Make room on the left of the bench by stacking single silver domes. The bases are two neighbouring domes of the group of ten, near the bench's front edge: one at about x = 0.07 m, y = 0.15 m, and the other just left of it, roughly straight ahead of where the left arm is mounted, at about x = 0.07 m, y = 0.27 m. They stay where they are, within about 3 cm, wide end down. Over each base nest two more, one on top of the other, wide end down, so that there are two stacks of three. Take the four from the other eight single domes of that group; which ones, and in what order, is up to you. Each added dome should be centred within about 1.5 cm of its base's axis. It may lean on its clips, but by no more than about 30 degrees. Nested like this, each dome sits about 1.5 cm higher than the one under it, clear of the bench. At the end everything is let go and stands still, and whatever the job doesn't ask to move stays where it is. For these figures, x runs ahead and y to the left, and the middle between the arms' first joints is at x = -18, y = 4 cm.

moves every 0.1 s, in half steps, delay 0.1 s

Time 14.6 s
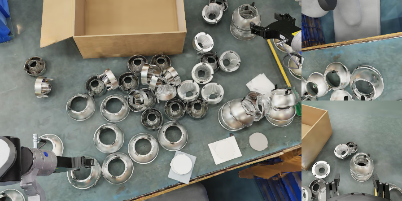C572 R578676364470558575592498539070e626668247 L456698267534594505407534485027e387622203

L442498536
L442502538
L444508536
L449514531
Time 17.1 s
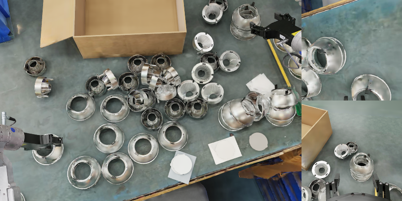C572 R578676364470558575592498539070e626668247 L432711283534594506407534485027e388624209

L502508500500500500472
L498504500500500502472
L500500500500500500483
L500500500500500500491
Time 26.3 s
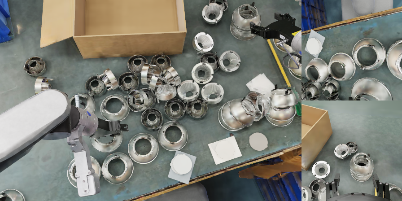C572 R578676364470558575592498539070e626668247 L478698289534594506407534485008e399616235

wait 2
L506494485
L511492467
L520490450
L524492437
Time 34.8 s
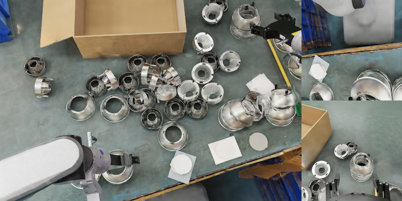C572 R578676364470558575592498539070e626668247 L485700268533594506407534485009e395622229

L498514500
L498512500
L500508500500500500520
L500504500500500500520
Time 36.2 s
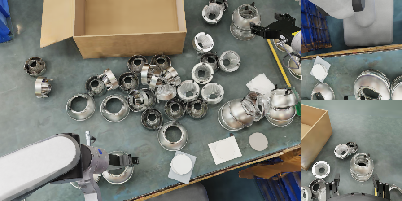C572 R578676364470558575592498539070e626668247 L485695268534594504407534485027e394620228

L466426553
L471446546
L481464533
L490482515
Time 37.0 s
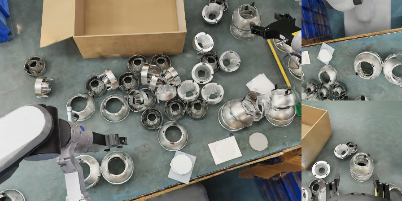C572 R578676364470558575592498539070e626668247 L479682277533594506407534485027e394615226

hold
hold
hold
hold
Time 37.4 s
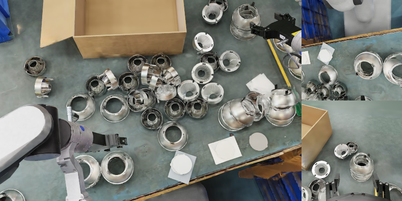C572 R578676364470558575592498539070e626668247 L479681277533594506407534485027e394615226

hold
hold
hold
hold
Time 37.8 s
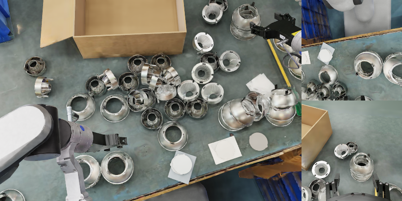C572 R578676364470558575592498539070e626668247 L479681277533594506407534485027e394615225

hold
hold
hold
hold
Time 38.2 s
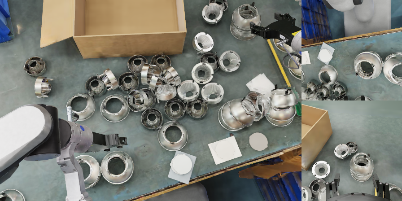C572 R578676364470558575592498539070e626668247 L479681277533594506407534485027e394615225

done
